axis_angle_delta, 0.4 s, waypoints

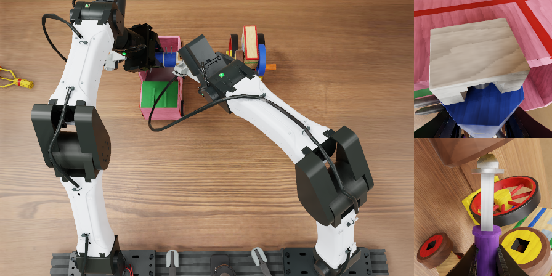R 442 -18 148, 61 -12 -78, 68 -42 60, 15. L 485 137 143, 16 -51 -85, 98 -3 20, 34. Camera 20 23 905, 32 0 -95, -2 -100 -1

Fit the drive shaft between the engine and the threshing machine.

right position: 0.1 0.0 -0.6; rotation: 0.11 0.56 0.82 1.6; gripper: 0.0
left position: 0.0 0.0 0.0; rotation: -0.93 -0.06 -0.37 0.2; gripper: 0.0
